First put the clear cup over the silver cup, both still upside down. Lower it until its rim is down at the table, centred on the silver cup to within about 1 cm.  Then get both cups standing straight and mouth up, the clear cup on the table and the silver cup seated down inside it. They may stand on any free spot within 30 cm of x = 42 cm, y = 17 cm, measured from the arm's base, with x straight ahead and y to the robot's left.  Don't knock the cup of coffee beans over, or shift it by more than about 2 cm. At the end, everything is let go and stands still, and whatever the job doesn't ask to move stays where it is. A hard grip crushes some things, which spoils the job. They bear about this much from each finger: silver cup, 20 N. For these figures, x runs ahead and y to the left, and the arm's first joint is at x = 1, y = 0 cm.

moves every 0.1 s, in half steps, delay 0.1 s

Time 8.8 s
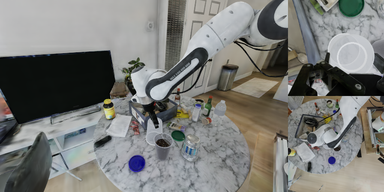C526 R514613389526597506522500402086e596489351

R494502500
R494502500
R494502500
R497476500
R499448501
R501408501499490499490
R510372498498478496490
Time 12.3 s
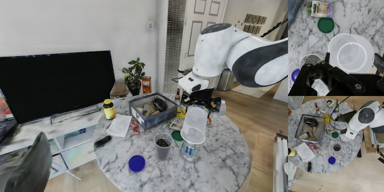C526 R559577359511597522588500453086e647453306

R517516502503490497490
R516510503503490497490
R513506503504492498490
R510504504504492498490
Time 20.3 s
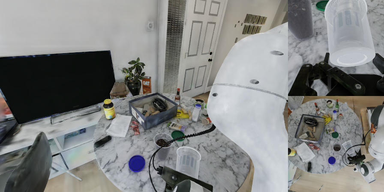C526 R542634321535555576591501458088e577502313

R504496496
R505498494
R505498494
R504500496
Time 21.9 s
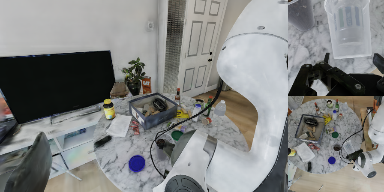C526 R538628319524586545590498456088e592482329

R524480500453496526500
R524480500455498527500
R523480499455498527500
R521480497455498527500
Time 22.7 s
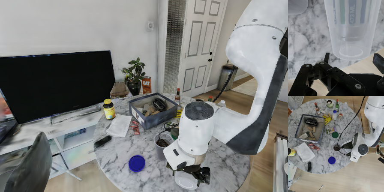C526 R539626318502600499590498456088e608474344

R514482493455500527500
R512486489455500527500
R509490484460500524500
R506494481466500520500
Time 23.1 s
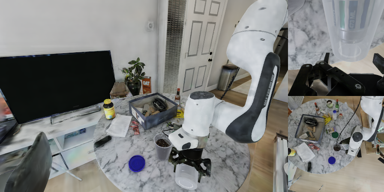C526 R540625320492597479590498457088e615475354

R503494479475500516500
R500494479485500511500
R499492480491500508500
R499490483495500506500
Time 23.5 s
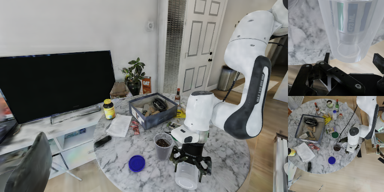C526 R540625318488595470590498457088e619479362

R499488489496500507500
R501490493499500507500
R504492496
R507496498
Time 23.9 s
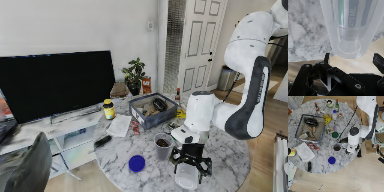C526 R539624317486594469590499457088e619480363

R507496501
R504496504
R503496505
R500496506
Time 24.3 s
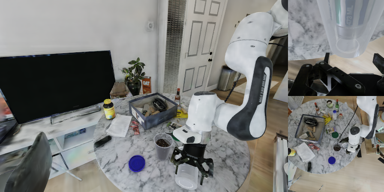C526 R540624316485594468590499457088e619479363

R500498506
hold
hold
hold
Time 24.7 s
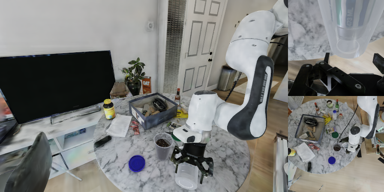C526 R540624317485594469590500457088e619479362

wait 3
R500510500499494499500
R497518503499486499500
R499526504499486499500
R498534506499488499500
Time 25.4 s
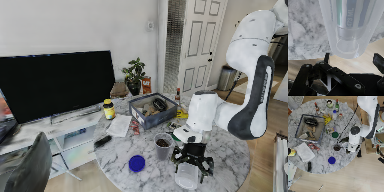C526 R541624317486594470592501460088e619479362

R496538504497490497500
R495534503497492497500
R493534502497494497500
R493536502
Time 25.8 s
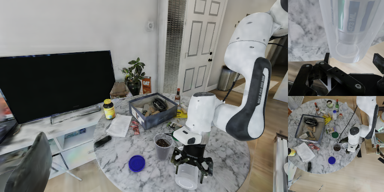C526 R541627318487594469592501462088e618480363

R496538502
R494538500
R493530499
R491524498
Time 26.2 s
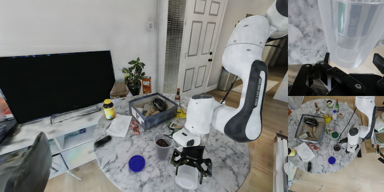C526 R542629318488595470593500463088e616481363

R491520498
R493518499
R493518499
R494518498
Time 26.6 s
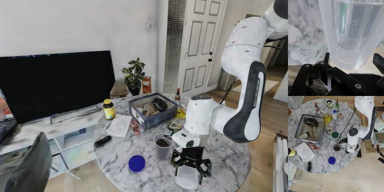C526 R541630319488594469593500464088e615483364

R494514498
R497508497
hold
hold
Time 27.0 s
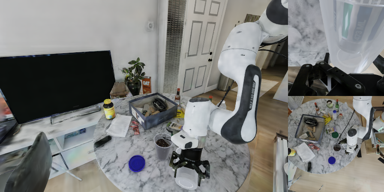C526 R540632318488594467593499464088e615485366

R501496501
R503496503
R503496503
R503496503
R503496503
R503496503
R503496503
R503496503
R503496503
R504496501
R503496500
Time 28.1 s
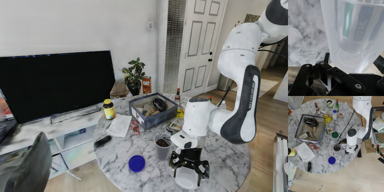C526 R540632318488594468593500464088e614485366

R504498498
R504498498
R504500498
hold
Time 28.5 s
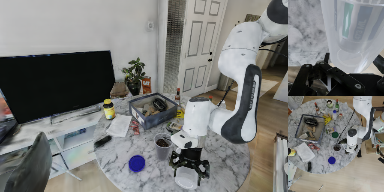C526 R540632318488594468593499464088e615485365

hold
hold
hold
R500500500499500501460
R500500500499500501460
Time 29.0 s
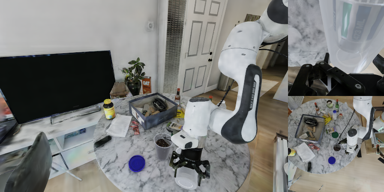C526 R541632318489594468593499464085e615485365

R500500500499500501460
R501496501499500501460
R501496501499500501460
R500496503
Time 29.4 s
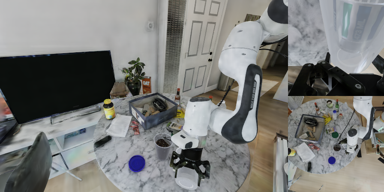C526 R541632318488594468593499464085e615484365

R500496503
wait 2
R500498503507500498490
R502498504515500495490
R503496505529500488490
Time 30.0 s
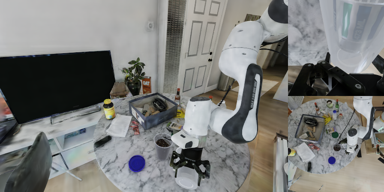C526 R541631318489594469593499464085e614483362

R505494507542500486490
R502488510550500483490
R498482517554500484490
R497482521556502482490
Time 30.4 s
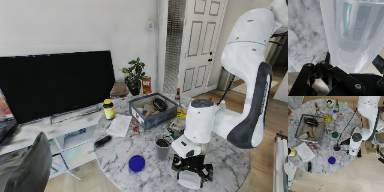C526 R543631317498599488593497464085e609477350

R497484527554502484490
R500490527554504484490
R503496527551504484490
R506502524550504483490
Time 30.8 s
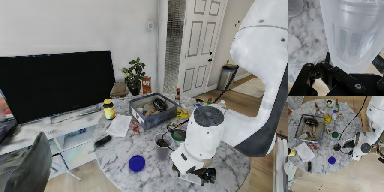C526 R545628320508598516592499462085e605472335

R506508521548504481490
R505514518547502480490
R505520515547502480490
R506532511545504479490
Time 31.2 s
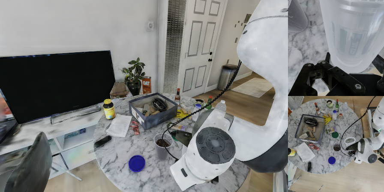C526 R547626323517590541592501460085e601473327

R508540509544504477490
R506548508544504475490
R506552508544504475490
R505558510545504473490
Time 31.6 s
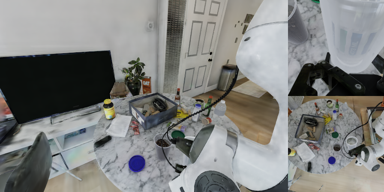C526 R549626325526576560591502458085e593479321

R505560510545502473490
R503564508546502472490
R503566508546502472490
R503568505545502473490
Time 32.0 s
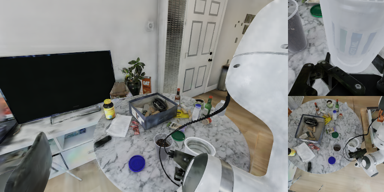C526 R550628327534556575591502458085e583491314

R502568504541502475490
R503560503530502481490
R503558503518502486490
R504552504509502490490
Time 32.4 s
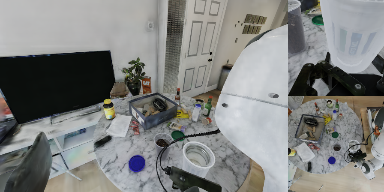C526 R550633326538541583591502458085e577503307

R505548507507502493490
R507548507504502493490
R510546506504500493490
R512542505504500493490
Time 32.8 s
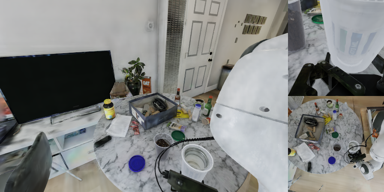C526 R549635327539540583590502457085e575507306

R512538505504500493490
R510534504504500493490
R510532504504500493490
R513530503504498493490
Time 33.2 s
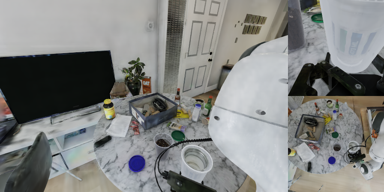C526 R549636327539539583590502457085e575509306

R511528502504498493490
R510520501502500494490
R503510500
hold
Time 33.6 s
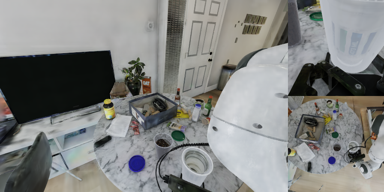C526 R551641327540537584590500457085e574512305

R497496500
R499494501
R501494501
R504494501
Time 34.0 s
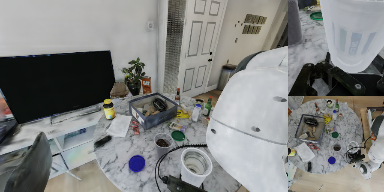C526 R550641327540536584590501457085e573513304

R504494501
R504496501499500499514
R504496501
R504496501
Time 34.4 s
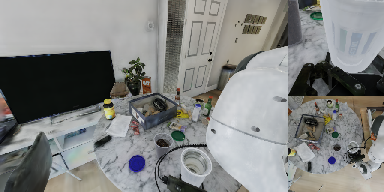C526 R550641327540536584590500457088e573513304

R504496501
R506496500
R506498500
R504498498
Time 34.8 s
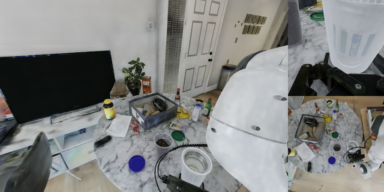C526 R551640327540536584590500457089e574512304

hold
hold
hold
R492502482
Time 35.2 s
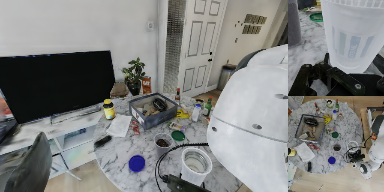C526 R551639327540536584590500457089e574512304

R484500467
R472482444
R461462426
R460446425
R460436430
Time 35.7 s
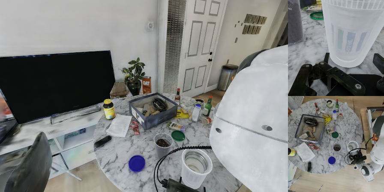C526 R548636319540538583590500457089e574511302

R473452455
R483472477
R491490492
R494500500
